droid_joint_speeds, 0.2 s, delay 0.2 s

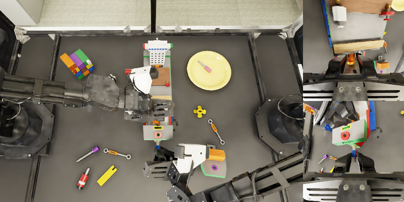R joints 30 30 5 -51 71 152, -83 -12 89, 66 33 -68, 0 -90 -43, 14. L joints 1 18 11 4 43 -92, 24 -8 83, 5 -32 -95, 1 -95 32, 22. Camera -119 9 684, 32 0 -95, -1 -100 -1

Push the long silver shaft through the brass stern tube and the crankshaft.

[-0.04, -0.02, 0.04, -0.02, -0.04, 0.00, 1.00, 0.00, 0.00, 0.00, 0.00, 0.00, 0.00, 0.66]
